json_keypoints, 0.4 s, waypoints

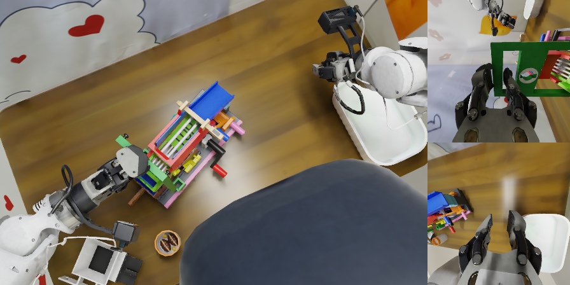R 406 -347 180, 52 16 -84, -5 -97 -22, 33. L 356 93 281, 17 -98 0, 0 0 -100, 21. Camera 179 25 1030, 20 -9 -98, -42 -91 0
{"right": {"points": [343.6, -366.2, 280.9, 407.0, -321.0, 185.8, 404.3, -372.7, 174.3]}, "left": {"points": [334.7, 211.2, 280.7, 355.6, 93.0, 260.3, 355.7, 93.2, 301.7]}}

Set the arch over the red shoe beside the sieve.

{"right": {"points": [343.6, -366.2, 280.9, 407.0, -320.9, 185.9, 404.4, -372.7, 174.3]}, "left": {"points": [340.6, 199.4, 276.4, 361.2, 81.1, 266.8, 361.2, 81.2, 286.8]}}
